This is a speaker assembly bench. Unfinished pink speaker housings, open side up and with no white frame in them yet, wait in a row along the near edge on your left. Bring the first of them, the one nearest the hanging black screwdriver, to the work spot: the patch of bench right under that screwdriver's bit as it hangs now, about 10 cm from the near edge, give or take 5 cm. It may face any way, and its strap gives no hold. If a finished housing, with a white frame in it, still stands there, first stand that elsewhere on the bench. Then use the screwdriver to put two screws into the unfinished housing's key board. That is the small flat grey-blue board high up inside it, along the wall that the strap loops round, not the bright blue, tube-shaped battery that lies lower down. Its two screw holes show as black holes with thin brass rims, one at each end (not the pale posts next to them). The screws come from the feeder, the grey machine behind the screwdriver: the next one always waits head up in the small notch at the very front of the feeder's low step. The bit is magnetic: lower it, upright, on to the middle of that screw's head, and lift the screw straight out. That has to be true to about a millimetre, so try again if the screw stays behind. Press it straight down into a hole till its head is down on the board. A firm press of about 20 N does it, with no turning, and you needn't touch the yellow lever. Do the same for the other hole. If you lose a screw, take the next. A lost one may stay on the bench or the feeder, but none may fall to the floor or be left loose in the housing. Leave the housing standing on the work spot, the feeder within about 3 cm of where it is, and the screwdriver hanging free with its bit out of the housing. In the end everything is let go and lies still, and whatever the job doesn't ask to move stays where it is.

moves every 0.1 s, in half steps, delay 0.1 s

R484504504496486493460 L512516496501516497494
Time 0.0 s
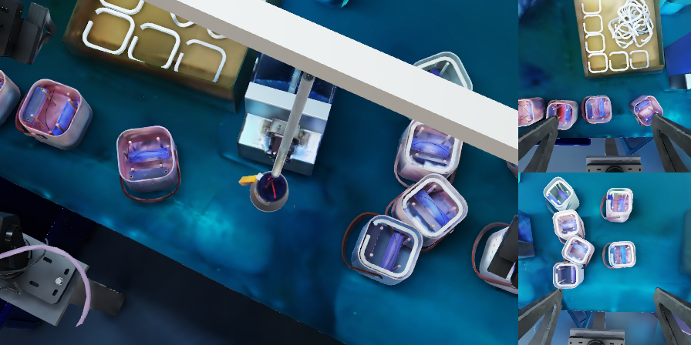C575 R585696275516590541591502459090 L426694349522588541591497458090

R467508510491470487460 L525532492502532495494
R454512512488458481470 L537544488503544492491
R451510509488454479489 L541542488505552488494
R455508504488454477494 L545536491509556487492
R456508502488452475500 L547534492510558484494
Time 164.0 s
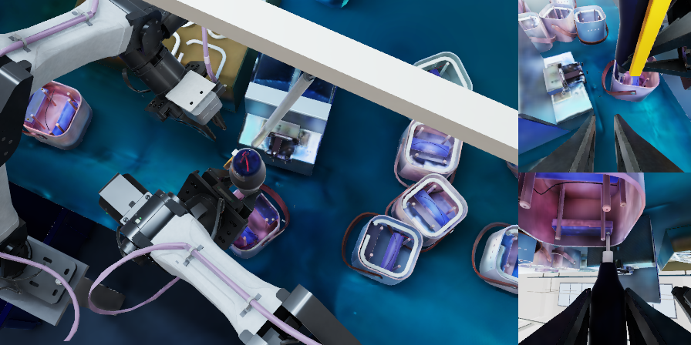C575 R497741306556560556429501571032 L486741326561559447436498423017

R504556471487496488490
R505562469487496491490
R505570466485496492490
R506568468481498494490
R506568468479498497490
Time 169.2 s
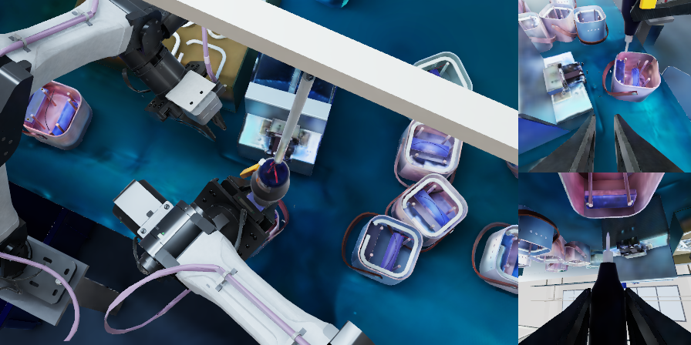C575 R503730300553565555432495573032 L486741326561559447436498423017

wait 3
R499504498
R499504498
R499504498
hold
hold
R499504498
R500504500497500499514
R499504498498500501508
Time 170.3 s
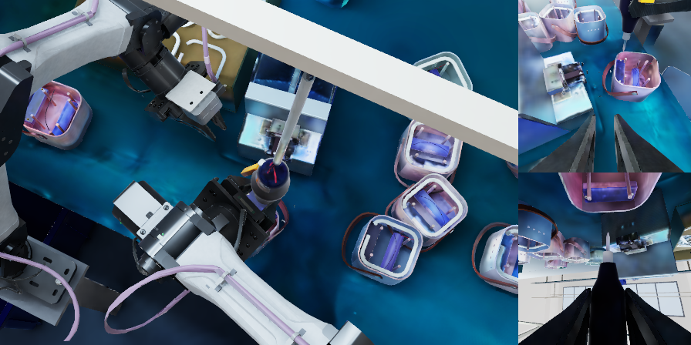C575 R504730300554563556431494573033 L486741326561559447436498423017

R499504498498500501507
hold
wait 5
R488500490
R479498479
R467494470
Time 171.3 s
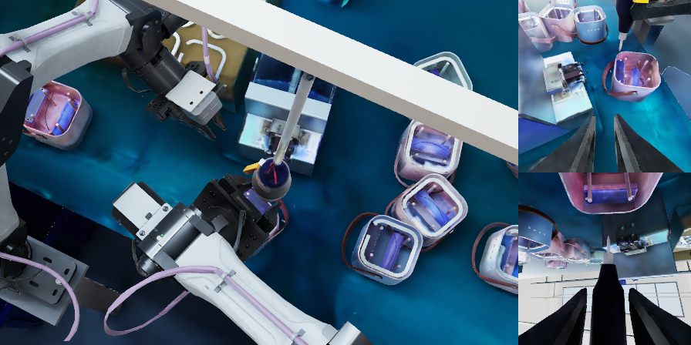C575 R503730299553563556431494572040 L486741326561559447436498423017

R462492465
R465492470
R477496476
R486498480496504497500
R489498483496504497500
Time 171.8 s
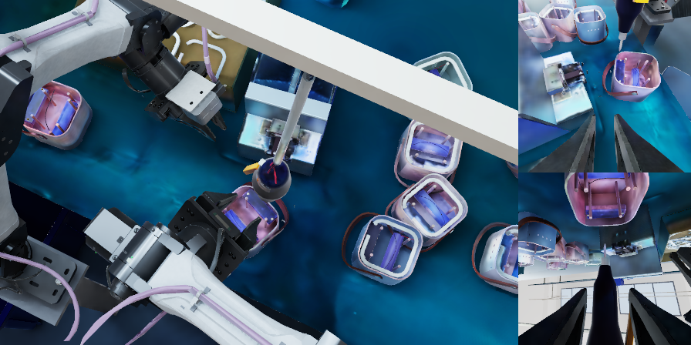C575 R496728294552564557430493572040 L486741326561559447436498423017

R487498484
R484498486
R484498486
R486498485
R489500487
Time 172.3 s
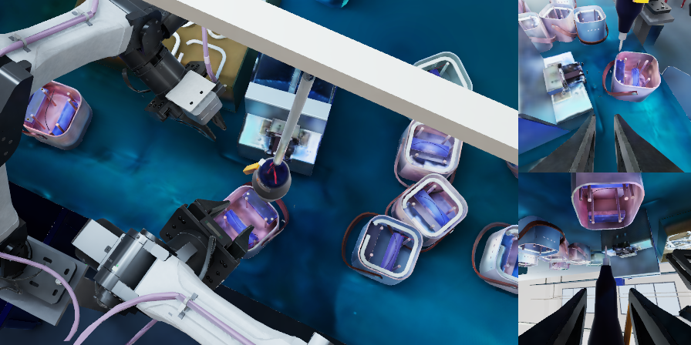C575 R493728291552564556431493572040 L486741326561559447436498423017

R494500492
R496502497
hold
hold
hold
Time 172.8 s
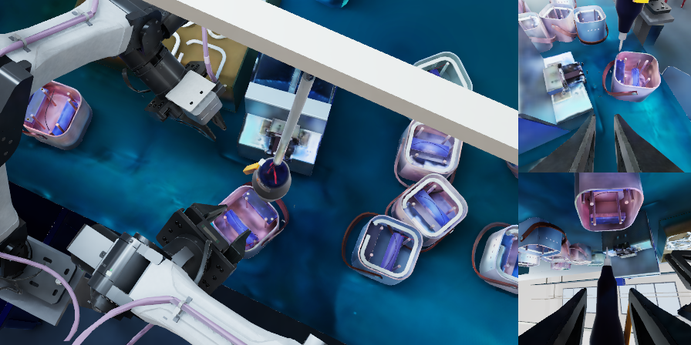C575 R493728290553564556431494572040 L486741326561559447436498423017

hold
hold
hold
hold
hold
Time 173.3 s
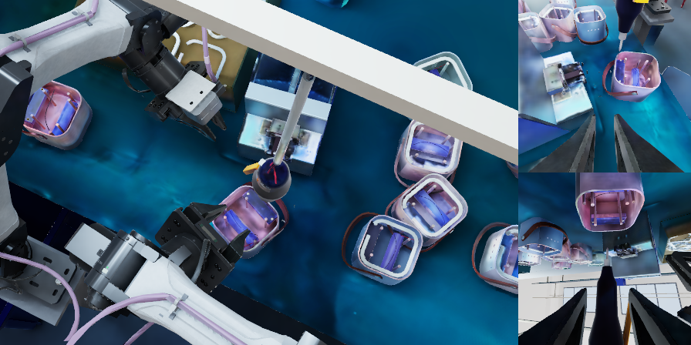C575 R493728290554564555431495573040 L486741326561559447436498423017

hold
R506506508505498497516
R512510514509496496516
R516514519510494493509
R520510521512494492500
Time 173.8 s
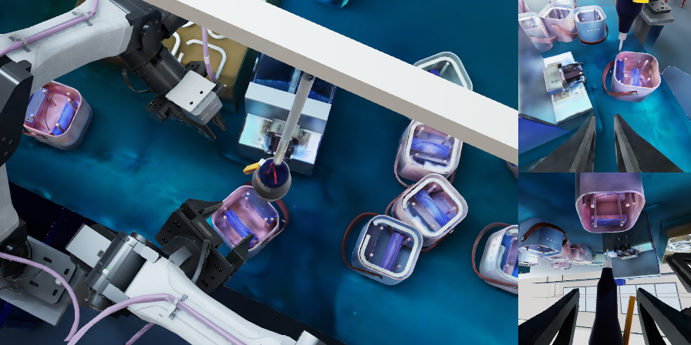C575 R493730290554563556431496572056 L486741326561559447436498423017

R516502523515494495500
R517496525516494496500
R518494527516494496500
R518490527518494496500
R515484521517496498500
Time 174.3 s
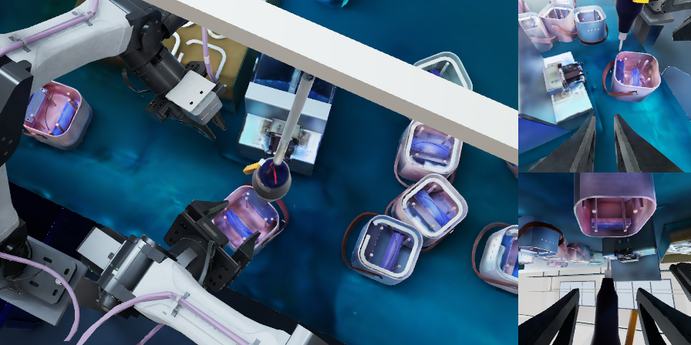C575 R495734292555559559428497570056 L486741326561559447436498423017

R511480517513496500500
R509476513513498503500
R511476513510498502500
R512476510510498502500
R512476510510498502500
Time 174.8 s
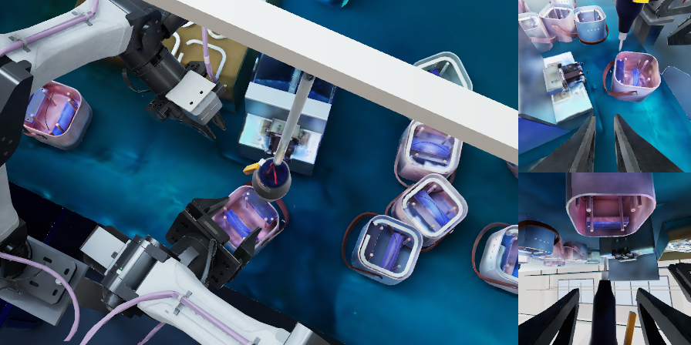C575 R495734293555557561428495569056 L486741326561559447436498423017

R511480508509500500500
R505488506
hold
hold
hold
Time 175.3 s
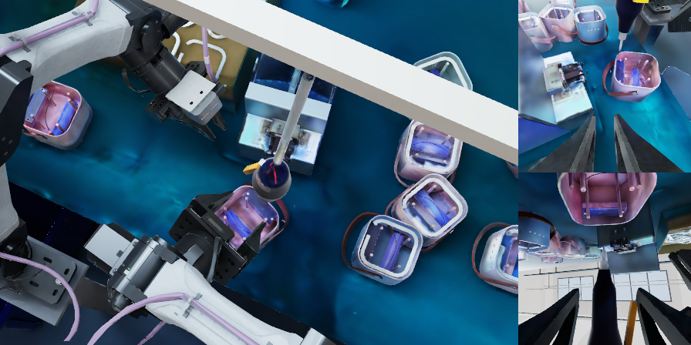C575 R496731295554555564427492568056 L486741326561559447436498423017

R499504498
R499504498
R499504498
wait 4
R509504509
R518506518
R528508529
R529504532
R523498533
R510488524503494505500
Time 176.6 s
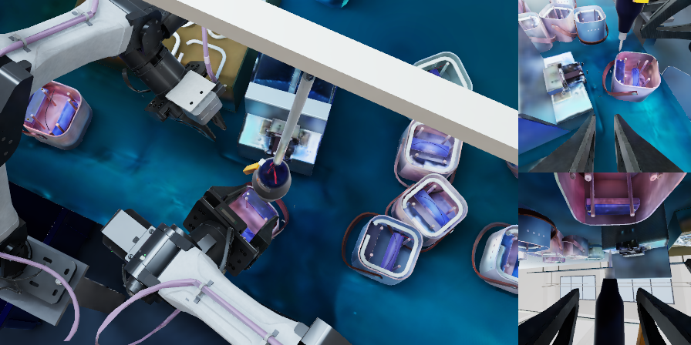C575 R502734299557555561429496570056 L486741326561559447436498423017

R504484522505494506491
R504482521505494506491
R507486519504496504495
R506482517504498504491
R504478512504498504491
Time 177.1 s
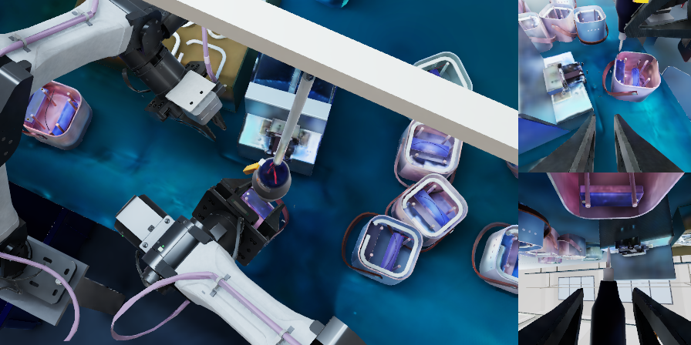C575 R504734302556555562428495569044 L486741326561559447436498423017

R499472507504498504495
R498466505504498504500
R498470505504498504500
R498472505504498504500
R498472505504498504500
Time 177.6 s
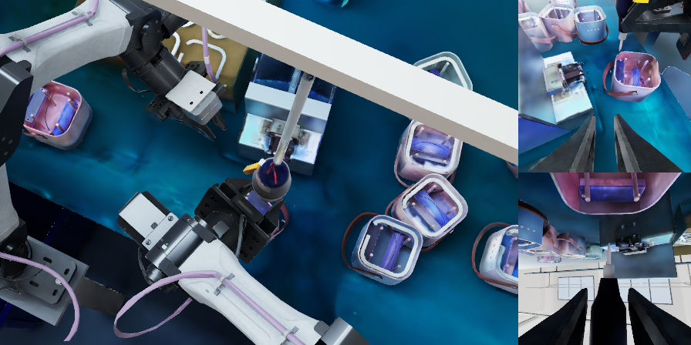C575 R505733302556555562428495569039 L486741326561559447436498423017

R498474505504498504500
R498474505504498504500
R498476505
R496480506
R496486506
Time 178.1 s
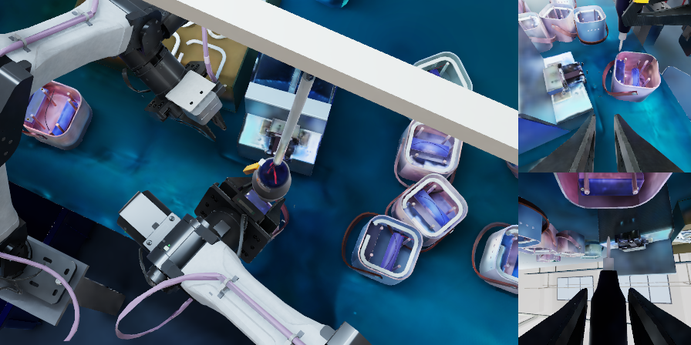C575 R505731302554555563427494568039 L486741326561559447436498423017

R496494504
R496498502
hold
hold
R498498501501500502461
R498500501501500502461
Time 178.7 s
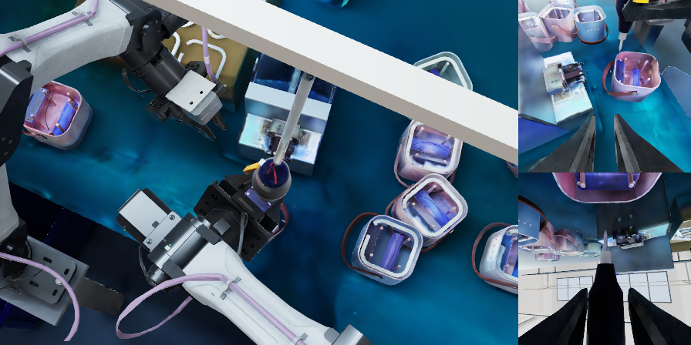C575 R505730302554555563427493568032 L486741326561559447436498423017

R498500501501500502469
R498500501501500502469
R498500501500500500469
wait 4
R493504504499502498490
R481512512495504494490
R465526520488508486490
R457550521482510478490
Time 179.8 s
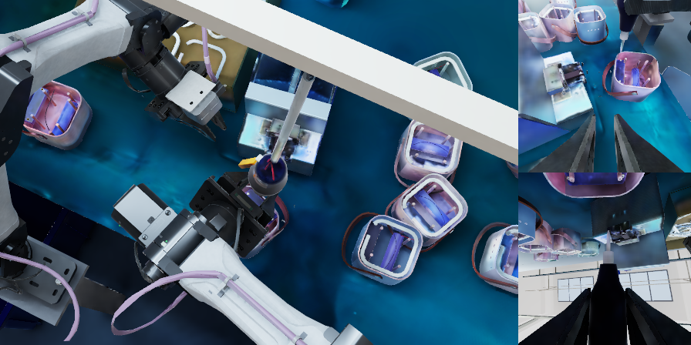C575 R501727306554555563429490570033 L486741326561559447436498423017

R468566512478510469490
R485564492476506470490
R501548479478502473490
R508530476481500480490
R508522480485498483490
